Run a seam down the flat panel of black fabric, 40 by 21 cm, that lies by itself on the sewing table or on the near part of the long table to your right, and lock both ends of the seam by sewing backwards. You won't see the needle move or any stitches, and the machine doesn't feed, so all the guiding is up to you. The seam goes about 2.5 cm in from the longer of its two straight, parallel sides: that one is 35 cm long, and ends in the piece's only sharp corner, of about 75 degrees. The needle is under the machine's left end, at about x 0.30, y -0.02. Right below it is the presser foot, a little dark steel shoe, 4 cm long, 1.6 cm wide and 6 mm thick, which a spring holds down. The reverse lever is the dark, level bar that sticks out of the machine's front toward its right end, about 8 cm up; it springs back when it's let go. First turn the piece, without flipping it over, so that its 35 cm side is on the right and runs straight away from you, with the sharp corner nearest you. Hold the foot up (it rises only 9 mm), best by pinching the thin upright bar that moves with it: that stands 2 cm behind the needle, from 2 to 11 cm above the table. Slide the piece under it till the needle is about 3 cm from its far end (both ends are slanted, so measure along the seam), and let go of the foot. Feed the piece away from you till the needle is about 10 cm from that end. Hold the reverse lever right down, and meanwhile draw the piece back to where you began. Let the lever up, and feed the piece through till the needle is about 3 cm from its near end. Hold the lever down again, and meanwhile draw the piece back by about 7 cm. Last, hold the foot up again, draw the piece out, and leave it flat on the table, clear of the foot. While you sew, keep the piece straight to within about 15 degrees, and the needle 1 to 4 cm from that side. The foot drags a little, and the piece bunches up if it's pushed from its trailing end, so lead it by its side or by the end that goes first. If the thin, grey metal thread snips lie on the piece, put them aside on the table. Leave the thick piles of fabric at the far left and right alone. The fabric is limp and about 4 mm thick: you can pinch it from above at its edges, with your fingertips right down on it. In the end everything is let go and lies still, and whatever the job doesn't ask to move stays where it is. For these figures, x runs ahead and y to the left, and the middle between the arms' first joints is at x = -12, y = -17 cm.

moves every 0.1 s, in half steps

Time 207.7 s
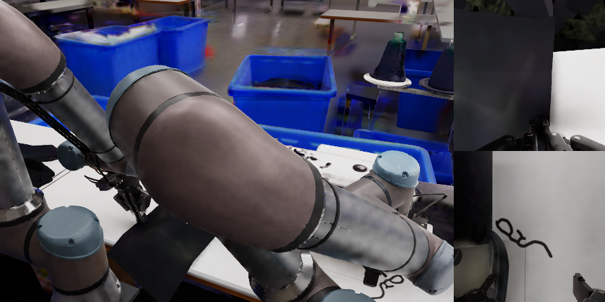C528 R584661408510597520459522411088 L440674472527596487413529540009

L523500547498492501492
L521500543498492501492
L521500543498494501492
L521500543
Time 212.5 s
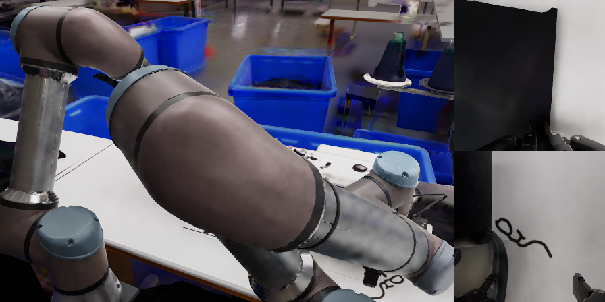C528 R584661408510598520459522411088 L467674532527596487412529536009

L511500521
L511500519
L510500518
L509500516
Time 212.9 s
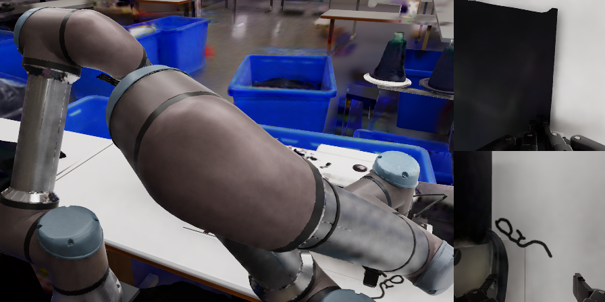C528 R584661408510598520459522411088 L468674534527596487412529536009

L508500514
L508500514
L507500512
L507500510
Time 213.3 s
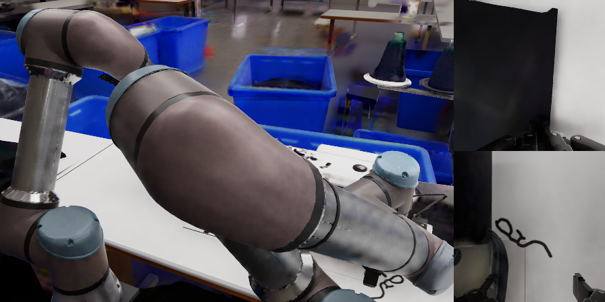C528 R584661408510598520459522411088 L469674536527596487412529536009

L507500510
L506500508
L506500508
L506500508
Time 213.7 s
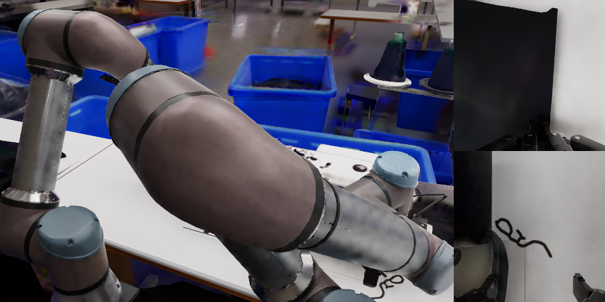C528 R584661408510598520459522411088 L470674537527596487412529536009

L506500508
L505500507
L505500507
L505500507
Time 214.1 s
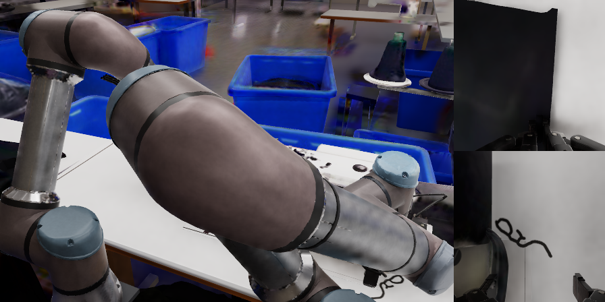C528 R584661408510598520459522411088 L470674538527596487412529536009

L505500507
L506500508
L505500507
L504500505
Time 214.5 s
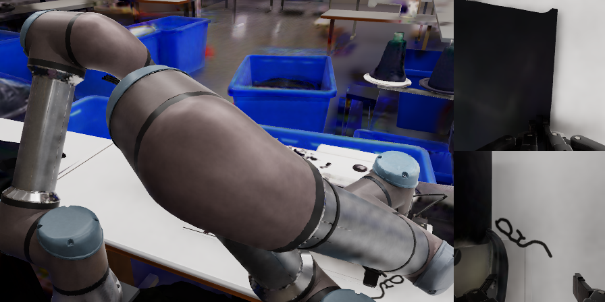C528 R584661408510598520459522411088 L470674539527596487412529536009

L503500503
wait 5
R499504498
R499508498
R499512498
R497514499
